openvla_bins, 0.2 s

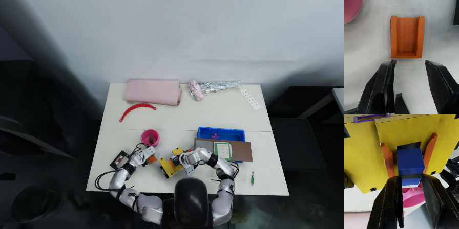R 26 256 992, -41 27 87, -80 35 -49, 24. L -155 279 1081, 22 33 92, 56 73 -40, 34. Camera 1146, -1 -47 -88

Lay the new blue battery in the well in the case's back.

126 131 128 143 135 126 41 128 128 128 128 128 128 108
